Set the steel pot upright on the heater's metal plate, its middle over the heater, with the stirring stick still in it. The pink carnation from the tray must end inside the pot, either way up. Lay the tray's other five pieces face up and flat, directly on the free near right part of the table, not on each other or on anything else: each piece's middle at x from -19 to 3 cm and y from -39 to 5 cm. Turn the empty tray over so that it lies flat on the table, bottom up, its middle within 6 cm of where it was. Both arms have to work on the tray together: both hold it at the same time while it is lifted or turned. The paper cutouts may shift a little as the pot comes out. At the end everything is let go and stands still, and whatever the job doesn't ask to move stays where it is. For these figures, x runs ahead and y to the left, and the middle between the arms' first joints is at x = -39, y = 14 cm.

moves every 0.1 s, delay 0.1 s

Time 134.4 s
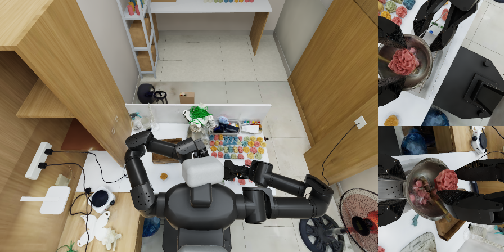C557 R528801352425562523528498596029e642724293 L517786353507599493409503459047e429724359

L497502503
L497502503
L497502503
L499501502
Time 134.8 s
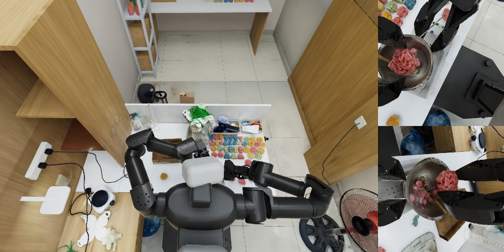C557 R528802352425562523529499596029e642724293 L517786353506600493409503459047e430722359

hold
hold
hold
hold
R501500500500500500514 L500506500
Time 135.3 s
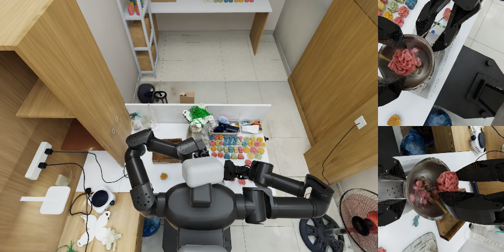C557 R528802352425562523529499596029e642724293 L517786354505600494409503459047e430722360

R501500500500500500510 L500513500
R500499500500500500519 L499521499
R499498500500500500514 L499525499
R506492498500500500510 L499526498e498506499
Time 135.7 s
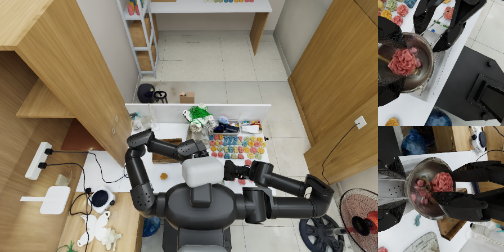C557 R529802352425562523530500595043e642722292 L517792354506600495409503459047e430724359

R513486496 L499525499e499506499
R521474494 L498519499
R524462492 L499514498
R520456503489502504500 L499507498499500499514
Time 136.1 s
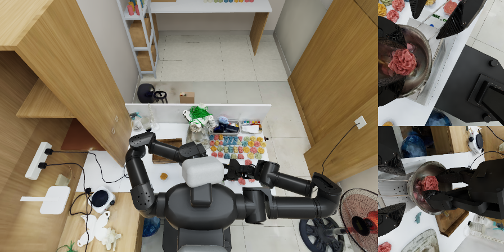C557 R535793350425561523530500595050e642709290 L517800354505600494409503459047e430726359

R514454514479506508500 L499503499
R510459528476509511505 L499501500500500500509
R507468528473509512505
R505472529471509514506
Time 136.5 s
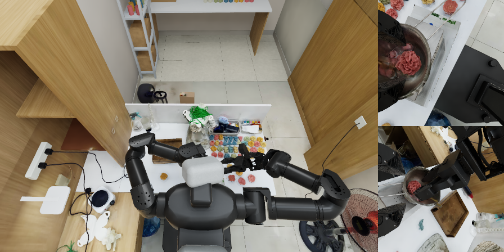C557 R540778354419558509537537586052e641702289 L517801354506600494409503459058e429727359

R504475529476509513500
R500478522485506510500
R501476521482506511500e488554528 L500492499
R503472525474509513500 L500484499
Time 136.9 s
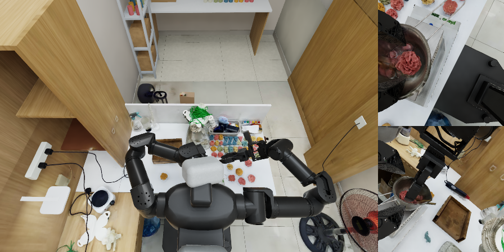C557 R542772361413549500537566565056e641725297 L517801354506600494409503459058e429727359

R503470531471511515506 L499469501
R505473529471510514506 L497459503500498499500
R506480524475508512506 L474469508499489496500
R505485520479507509500 L451484510497481493500
